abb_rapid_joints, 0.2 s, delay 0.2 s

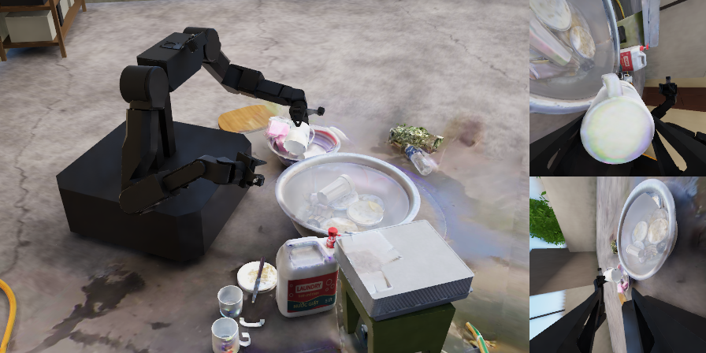R joints -6 25 0 -120 -97 -42 59, 383 -161 408, 49 80 -34, -11 -33 -94, 44. L joints 3 -46 -9 86 109 -7 -67, 380 291 313, 30 -86 -41, -6 -44 89, 83. Camera 871 -1465 1331, -28 78 -56, 94 34 0
T_ROB_R: MoveAbsJ [-5.7,25.1,0.0,-120.3,-97.3,-42.0,58.7], vmax, fine, tool0;
T_ROB_R: g_MoveTo 43.6;
T_ROB_L: MoveAbsJ [3.4,-45.9,-8.7,86.1,109.4,-6.9,-67.2], vmax, fine, tool0;
T_ROB_L: g_MoveTo 82.8;

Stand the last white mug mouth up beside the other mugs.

T_ROB_R: MoveAbsJ [-10.1,18.9,6.3,-117.6,-97.2,-34.3,58.3], vmax, fine, tool0;
T_ROB_R: g_MoveTo 44.1;
T_ROB_L: MoveAbsJ [6.8,-39.6,-11.3,90.3,111.2,-5.2,-65.9], vmax, fine, tool0;
T_ROB_L: g_MoveTo 42.1;
